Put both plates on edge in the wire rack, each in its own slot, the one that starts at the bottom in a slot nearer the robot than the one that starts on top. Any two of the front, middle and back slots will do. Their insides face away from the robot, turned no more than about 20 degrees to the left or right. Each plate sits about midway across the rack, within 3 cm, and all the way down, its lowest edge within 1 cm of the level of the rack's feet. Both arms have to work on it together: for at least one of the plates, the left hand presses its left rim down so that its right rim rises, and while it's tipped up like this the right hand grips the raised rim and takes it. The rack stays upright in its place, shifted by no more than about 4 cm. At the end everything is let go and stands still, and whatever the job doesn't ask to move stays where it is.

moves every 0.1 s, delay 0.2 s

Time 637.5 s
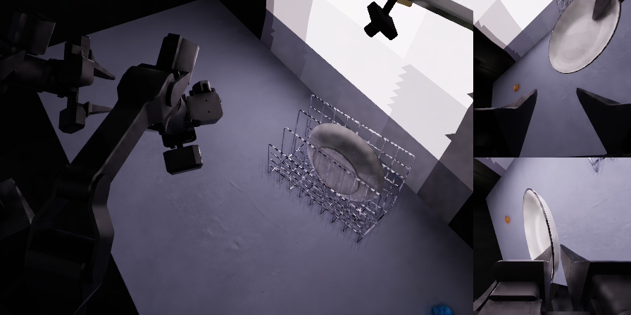C551 R468665401501590545523543413008 L433661419571562533503544410065

R502493494500507503493 L510494491505505498500
R503492494500507504493 L510494491505505498500
R503492493500507504493 L510494490505505498500
R502494495500505502493 L508495493504504499500
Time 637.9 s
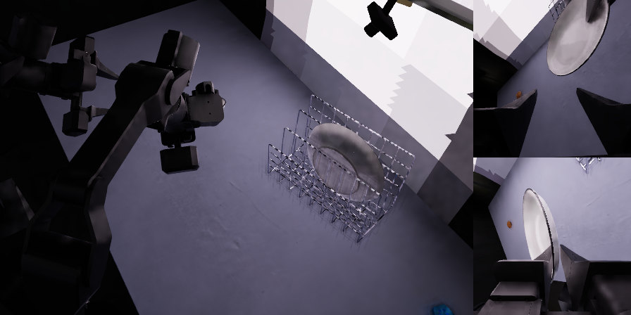C551 R469662399502590544513544411008 L437659416575558532499550413065

R501493496501505502493 L507496492504504499500
R501493495501505503493 L508494491504504498500
R503493494501506503493 L509493489504505497500
R502493494500506503493 L508493489505505498500
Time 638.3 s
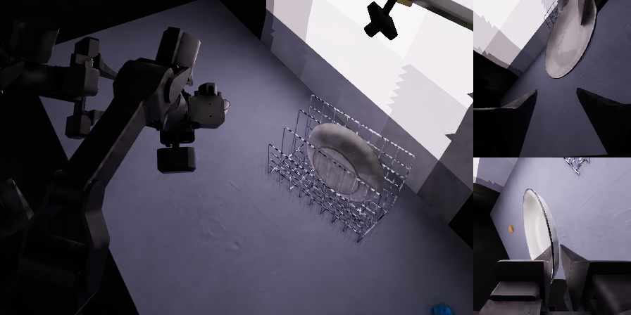C551 R470659397502590544505544410008 L440657412578555530494555416065

R502493494500507503493 L508494489505505498500
R501493495500506503493 L508494491504504498500
R502493495501505503493 L507495491504504498500
R502494494501505503493 L507494489504504498500
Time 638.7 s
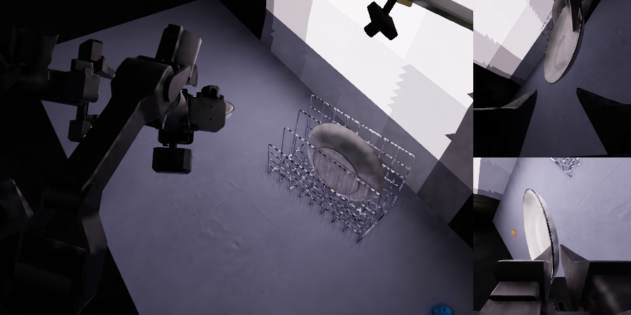C551 R470657394502590544495544410008 L443655408582550528490560421065

R501493494501506503493 L507493488504504497500
R500493494500506503493 L507493489504504497500
R501493494500506502493 L507494489504504497500
R502493494500506502493 L507493489504504497500
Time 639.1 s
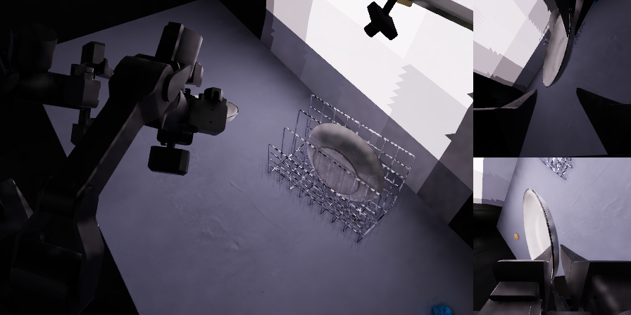C551 R471654392502590544487544411008 L446653404585546526488564424065

R501495497501504502493 L504496492502503498500
R501496496501504502493 L503496492502503498500
R501495495500504502493 L504495490503503498500
R501494494500505503493 L505493487504504497500
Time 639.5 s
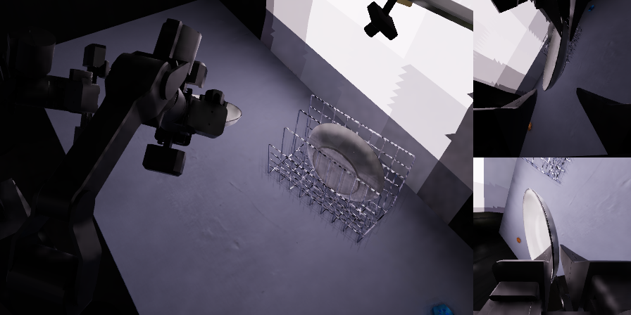C551 R472652390503590544478544413008 L448651400588542523487568428065

R502494494501506503493 L505494488503504497500
R502495494501506503493 L505493488503504497500
R501494494501506503493 L505493487503504497500
R501495496500504502493 L504495491503503498500
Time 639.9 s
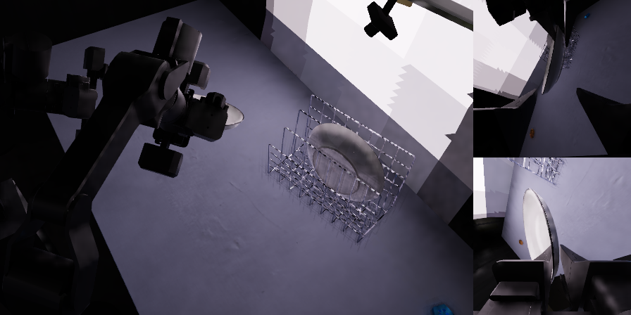C551 R473650388503590544472543414008 L449649396590538521486571431065

R501495495500504502493 L504495492503503498500
R501494494501505502493 L504494490503503497500
R501494493501506503493 L505493488503504496500
R502494493500507503493 L505492488504504495500
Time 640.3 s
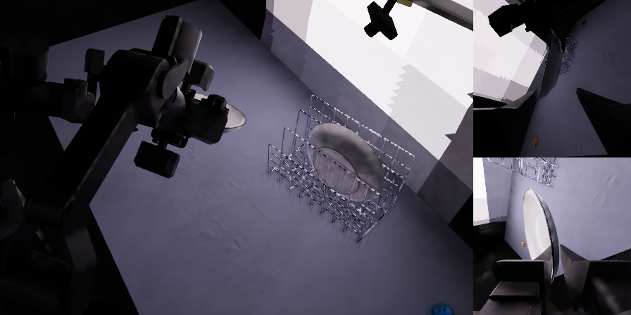C551 R473647386503590544464542417008 L451646391593533517485575435065

R501494493500507503493 L505492488504504495500
R501494494501506502493 L504493488503504496500
R501494493501506503493 L504492490503504496500
R501493492501507504493 L505491490504504495500
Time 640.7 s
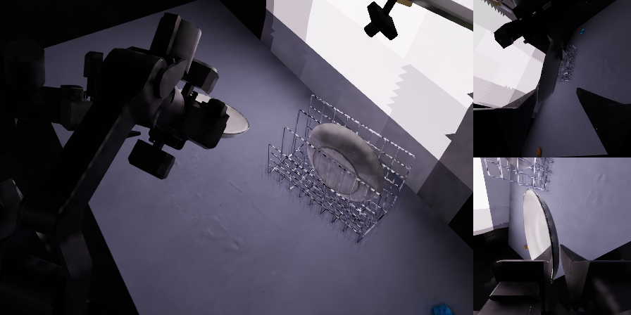C551 R474645383504590544455541421008 L453643386596526512486579440065

R502492491501508503493 L506492489504504494500
R501492491501508503493 L507492489504504494500
R501494492501506503493 L506493491504504495500
R501491488501510505493 L509489490506505492500
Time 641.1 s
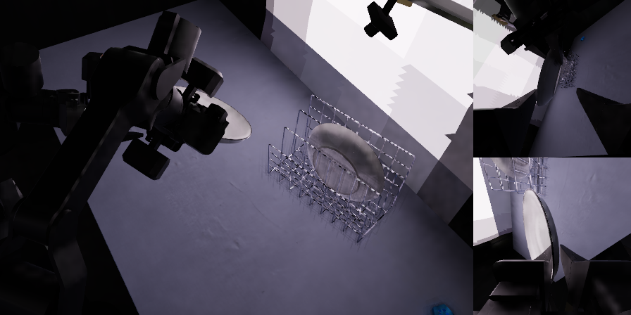C551 R475642380505589545445540426008 L455640382598519508489582445065

R502487482501515507493 L512486488509507488500
R502485480502517508493 L513485489511507485500
R501485480502516507493 L512485491512506485500
R501488483502514506493 L509488493511505486500
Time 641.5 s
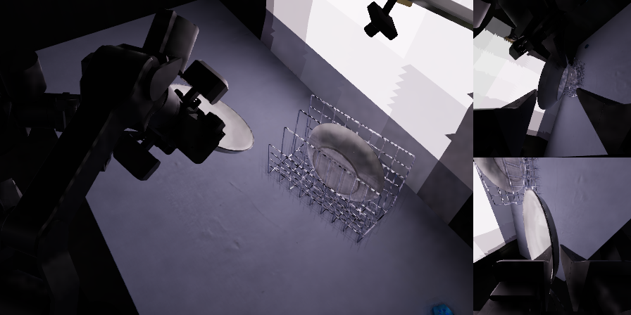C551 R476638375506589545431536437008 L459636378600505501496588453065

R500490485502512505493 L506488493511504486500
R501493490501508504493 L503494496507503492500
R500496494500505502493 L501497498504501496500
R500497496501503501493 L501499499502501498500
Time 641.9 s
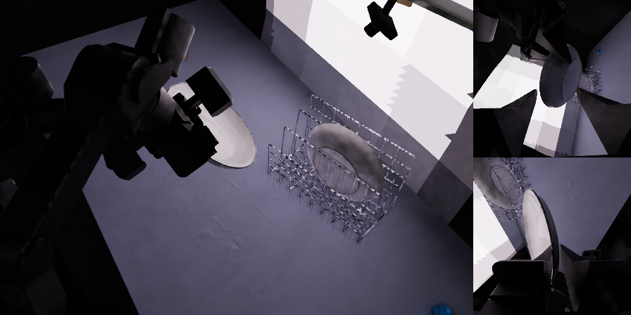C551 R476633369507589545418532451008 L463632376599486494511594467065

R500498497501503501493 L500499498502501498500
R500498497500503502493 L500499499502501498500
R501498497500503501493 L501500499502500498500
hold
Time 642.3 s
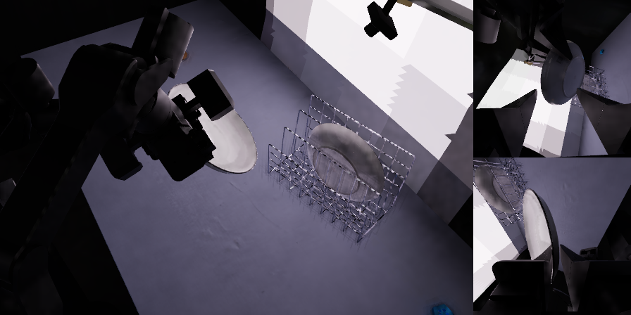C551 R477631367508589545416530456008 L463631376598482492514594469065

hold
hold
hold
hold
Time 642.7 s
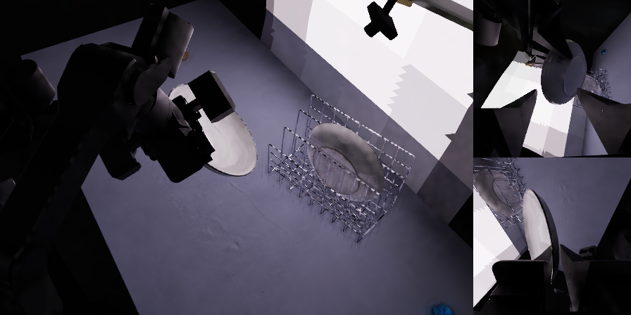C551 R477631366508589545415530457008 L463631375598481491516594471065

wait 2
L503498501498502499494
L506496501497503498494
L507495502497502498500
L507496501497502498500
L507496501497502498500
L506496501497502498500
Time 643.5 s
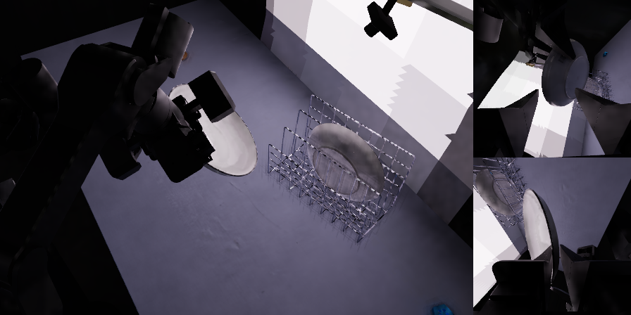C551 R477631366508589545415530457008 L466630376597479490517593467060

L505496501
L504498501499501500500
L504498500
L504498500
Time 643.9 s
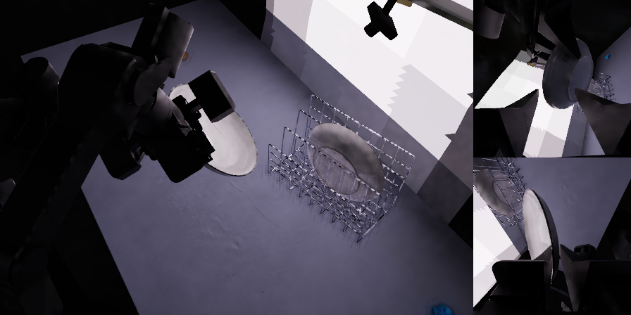C551 R477631366508589545415530457008 L468629376597477489518592464060

L504498500
L504498500
L505499499
L505498499
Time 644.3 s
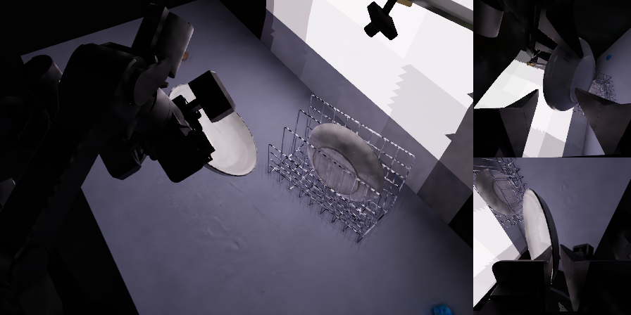C551 R477631366508589545415530457008 L469629376597477488517592464060

L505498499
L504498499
L504499499
L504498500
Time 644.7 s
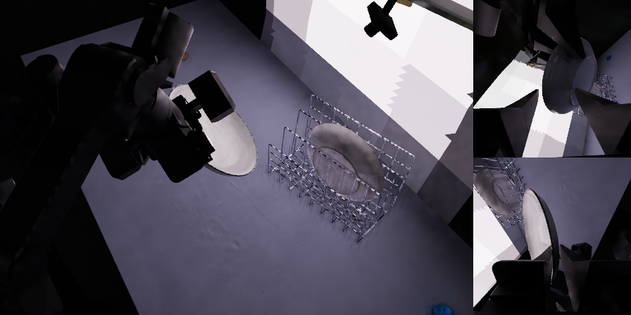C551 R477631366508589545415530457008 L471628376597477488517591463060

L503499500500500499493
L501498500500501499493
hold
hold
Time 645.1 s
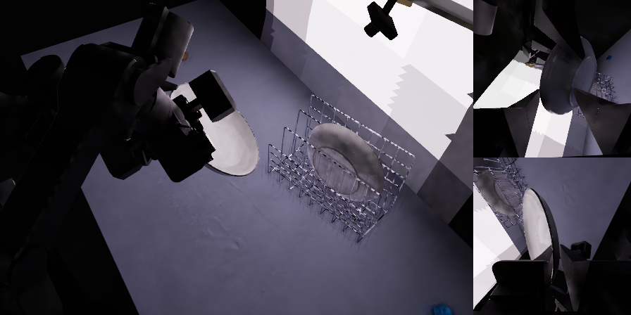C551 R477631366509589545415530458008 L473628376597477488517591463055

hold
L500498500500500499489
L500498500500499499489
L500499500500500500490
